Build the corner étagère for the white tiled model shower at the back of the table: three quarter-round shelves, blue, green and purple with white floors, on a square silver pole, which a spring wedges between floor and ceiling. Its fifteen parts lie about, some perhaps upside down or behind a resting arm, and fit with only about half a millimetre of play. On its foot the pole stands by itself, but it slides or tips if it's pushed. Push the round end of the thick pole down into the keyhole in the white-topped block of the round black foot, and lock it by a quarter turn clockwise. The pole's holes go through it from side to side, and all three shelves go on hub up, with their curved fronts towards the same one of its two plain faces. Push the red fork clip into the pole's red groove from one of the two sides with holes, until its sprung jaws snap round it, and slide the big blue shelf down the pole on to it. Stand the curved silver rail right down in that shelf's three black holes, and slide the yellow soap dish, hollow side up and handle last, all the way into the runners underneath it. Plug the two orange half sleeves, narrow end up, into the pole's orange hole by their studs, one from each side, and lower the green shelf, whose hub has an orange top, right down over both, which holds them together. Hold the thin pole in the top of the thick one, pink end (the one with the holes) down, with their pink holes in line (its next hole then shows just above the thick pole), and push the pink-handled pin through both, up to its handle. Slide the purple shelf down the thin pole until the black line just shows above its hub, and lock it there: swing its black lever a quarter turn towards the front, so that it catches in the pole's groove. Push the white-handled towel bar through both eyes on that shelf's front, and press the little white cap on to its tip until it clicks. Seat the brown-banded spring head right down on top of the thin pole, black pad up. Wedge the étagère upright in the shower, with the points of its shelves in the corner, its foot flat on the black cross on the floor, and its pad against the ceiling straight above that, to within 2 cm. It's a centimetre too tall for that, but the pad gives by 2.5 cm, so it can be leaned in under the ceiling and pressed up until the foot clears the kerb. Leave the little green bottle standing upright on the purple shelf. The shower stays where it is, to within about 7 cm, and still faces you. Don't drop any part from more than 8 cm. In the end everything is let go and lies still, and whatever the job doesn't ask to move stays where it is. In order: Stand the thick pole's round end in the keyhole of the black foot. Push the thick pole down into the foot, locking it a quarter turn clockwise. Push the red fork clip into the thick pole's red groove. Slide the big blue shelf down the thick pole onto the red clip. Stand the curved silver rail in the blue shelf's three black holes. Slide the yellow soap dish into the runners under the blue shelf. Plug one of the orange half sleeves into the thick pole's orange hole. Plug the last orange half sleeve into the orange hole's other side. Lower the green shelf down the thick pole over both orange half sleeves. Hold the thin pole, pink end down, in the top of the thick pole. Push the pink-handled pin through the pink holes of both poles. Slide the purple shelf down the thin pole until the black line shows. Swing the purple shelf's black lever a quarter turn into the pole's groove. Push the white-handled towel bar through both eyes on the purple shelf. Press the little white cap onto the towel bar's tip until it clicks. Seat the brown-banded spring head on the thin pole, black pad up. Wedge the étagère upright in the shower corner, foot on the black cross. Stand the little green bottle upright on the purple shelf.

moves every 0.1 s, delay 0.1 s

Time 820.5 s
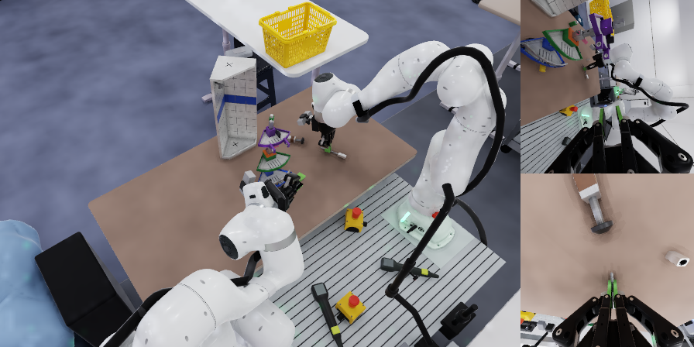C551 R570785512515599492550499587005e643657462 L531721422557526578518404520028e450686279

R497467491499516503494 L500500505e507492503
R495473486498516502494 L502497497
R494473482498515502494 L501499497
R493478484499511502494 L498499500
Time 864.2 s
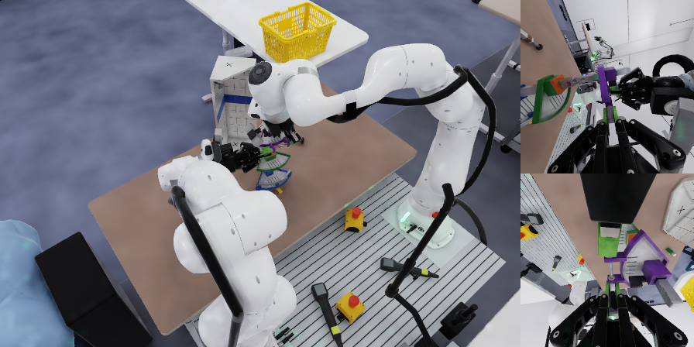C551 R526723462529593522452494587013e622662454 L507723451594500533502400494014e486656339

R498500499500500501516 L500500500500500500515
R500501500500500500508 L498499501500499500507
L497499500
L498499500
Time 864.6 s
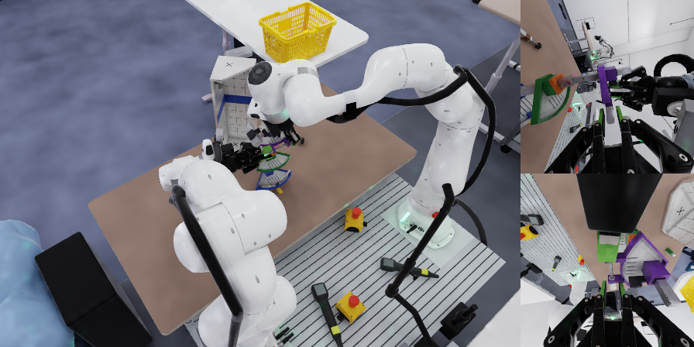C551 R525723462528593522452494587029e622662454 L508724451595500532502400494030e485656339

L498499500
L498499500
L498499500
L498500500
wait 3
R498491498 L490500497
R495482496 L481500494
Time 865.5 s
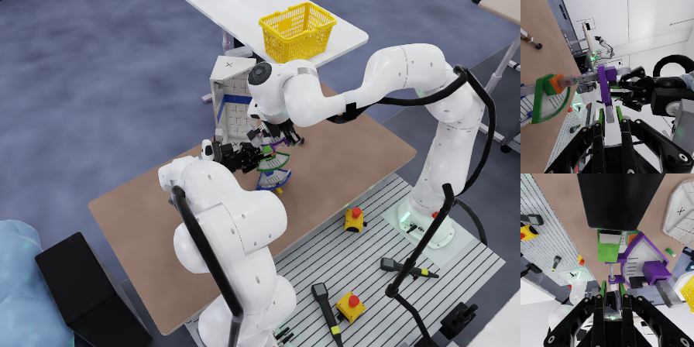C551 R525723462528594522452494587029e621663454 L506724451594500533502400494030e485656339

R493475495 L476500491
R493477495 L478500492
R494477501501505506510 L482498494499505507500
R496475506502510512510 L483496495498508514500
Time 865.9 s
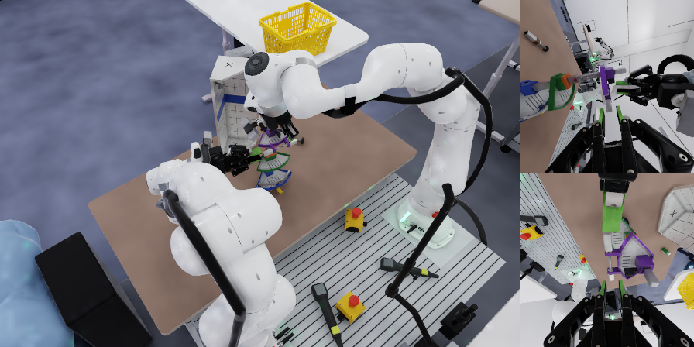C551 R522713461525594522454492589031e622663454 L497724448595503532505400494030e484657339

R504482519501511515508 L487488500496509518500
R509494528500511514500 L492486502496508517500
R505504521500507508500 L498492501498505510500
R506508517499505506500 L499493502498504507500
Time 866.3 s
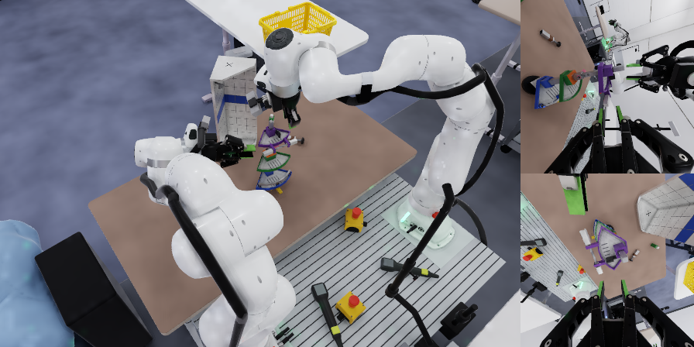C551 R524708471510597521470483594040e633658453 L494718448595525521526404496030e485656338

R506511520499506508500 L498493502498504508500
R511514533499507511500 L498485505498506512500
R512517530499506509500 L500484506497506512500
R509521524499506507500 L501486505497506510500
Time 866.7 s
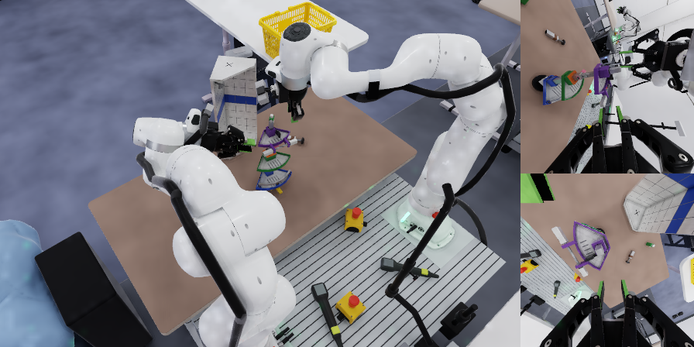C551 R527713481500598520481481596040e643656451 L493713450591539514540408497030e485656339

R507522525499506507500 L500486505497506510500
R505513517499503505500 L498491504498504507500
R506514514499503504500 L499491504498504507500
R506519517499504505500 L500490504498505508500
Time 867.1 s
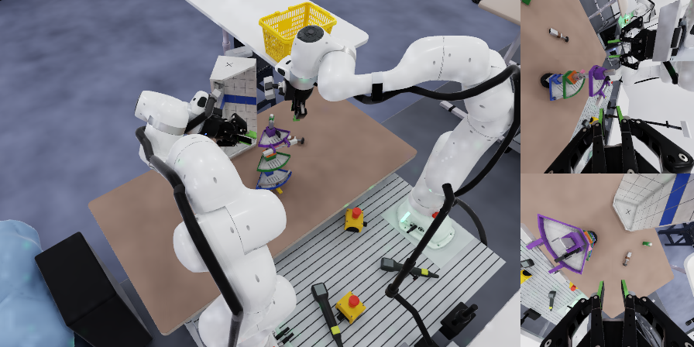C551 R529720489494598519489481598040e650655449 L493709451587549507549413497030e485657341

R508526526499505507500 L502484507497506511500
R506516515499503505500 L501489505498504507500
R505515511499503504500 L499492503498504506500
R505520515498504505500 L498492503497505508500
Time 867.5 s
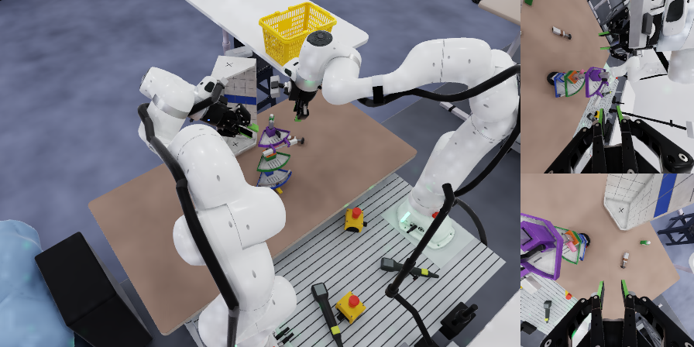C551 R532728497488598518496481598040e653655448 L494704453581559501559419495030e485657344

R508529524498504506500 L501485506497507511500
R505518514499502504500 L502489505498505507500
R503515510499503504500 L499494504498504506500
R504521513498504505500 L497494503497505508500
